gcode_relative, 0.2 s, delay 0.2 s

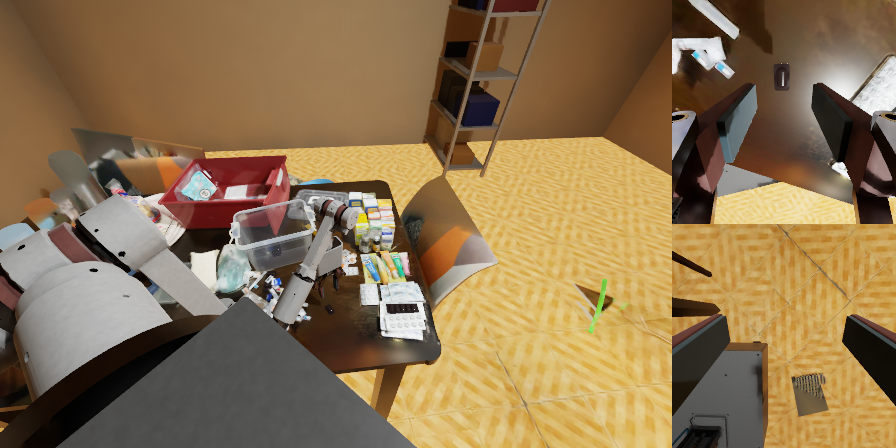R 447 -400 165, 27 3 -96, 1 -100 -3, 78. L 452 377 102, -1 -1 -100, 94 -33 0, 43. Base. Head 40 41. Camera 100 34 806, 56 49 -67, 64 -77 -2

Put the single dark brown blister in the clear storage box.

T2 G91 G1 X0.0 Y0.0 Z0.0 A0.0 B0.0 C0.0 S41.1
